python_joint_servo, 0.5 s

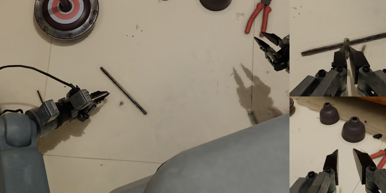R joints -52 8 -57 107 59 34 25, 312 -343 193, 79 21 -57, 26 -97 0, 24. L joints 68 -71 -25 -70 17 -17 66, 335 95 64, 16 -79 -59, -98 -18 -2, 7. Camera 108 58 1191, 16 -6 -99, -35 -94 0
right.servo_j([-0.905, 0.136, -0.992, 1.867, 1.024, 0.588, 0.437])
right.gripper.move(0.024)
left.servo_j([1.192, -1.233, -0.434, -1.225, 0.296, -0.297, 1.150])
left.gripper.move(0.007)

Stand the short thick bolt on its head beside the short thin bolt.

left.servo_j([1.115, -1.267, -0.448, -0.974, 0.190, -0.496, 1.151])
left.gripper.move(0.000)
